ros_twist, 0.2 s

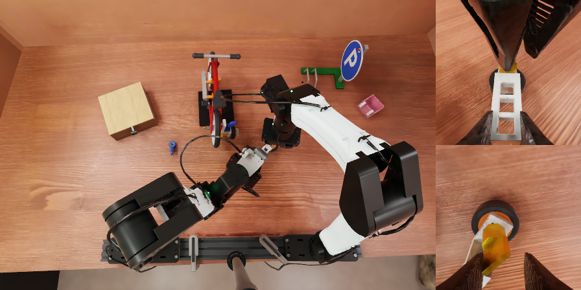R 303 -143 70, -5 -3 -100, -21 -98 4, 32. L 262 -88 59, 64 -65 -41, -71 -70 0, 22. Camera 60 23 786, 32 2 -95, -1 -100 -2

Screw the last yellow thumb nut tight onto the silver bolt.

right_twist: {linear: {x: 0.002, y: -0.002, z: -0.003}, angular: {x: 0.02, y: 0.02, z: 1.90}}
right_gripper: {position: 0.032}
left_twist: {linear: {x: 0.000, y: 0.000, z: 0.000}, angular: {x: 0.00, y: 0.00, z: 0.00}}
left_gripper: {position: 0.016}
